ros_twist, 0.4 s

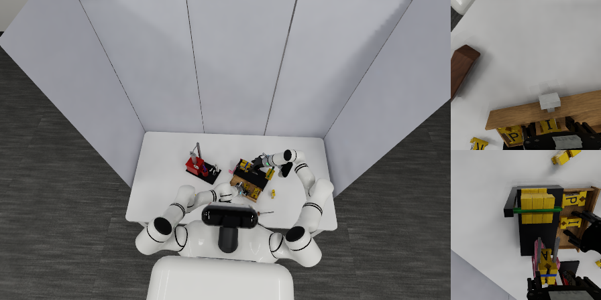R 470 -107 172, 22 50 -84, -90 44 2, 50. L 387 -79 27, 42 -32 -85, 61 79 0, 57. Camera -151 -2 1458, 48 3 -88, 7 -100 0

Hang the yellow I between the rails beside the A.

right_twist: {linear: {x: 0.001, y: 0.000, z: 0.001}, angular: {x: 0.00, y: 0.00, z: 0.00}}
right_gripper: {position: 0.050}
left_twist: {linear: {x: 0.002, y: 0.004, z: 0.001}, angular: {x: 0.00, y: 0.00, z: 0.01}}
left_gripper: {position: 0.054}
